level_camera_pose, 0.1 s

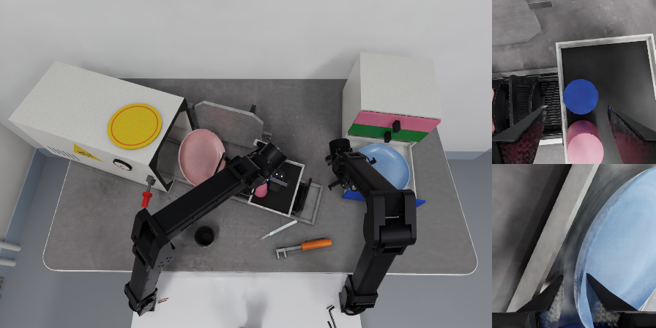R 384 952 386, 54 83 15, 77 -55 33, 20. L 51 834 359, 18 89 42, 91 1 -41, 58. Camera 982, 0 91 42, 100 0 0
R596738347554583515577445533020 L513709340518589542591501459058

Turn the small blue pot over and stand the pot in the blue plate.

R596738347554583514577445533022 L515715344520588543591500458058
